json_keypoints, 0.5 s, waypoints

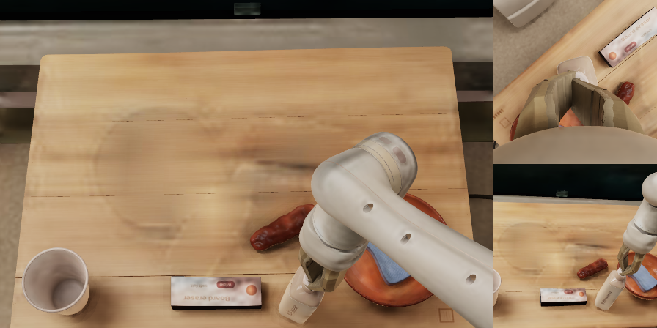R 441 -108 207, -18 16 -97, 64 76 0, 33. Camera 145 -1 1326, 39 -1 -92, -2 -100 0
{"arm": {"points": [463.0, -126.5, 323.1, 424.2, -127.9, 206.5, 458.1, -87.7, 206.6]}}

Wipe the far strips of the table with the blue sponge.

{"arm": {"points": [462.6, -128.1, 315.8, 409.0, -145.9, 199.5, 471.2, -72.6, 199.3]}}
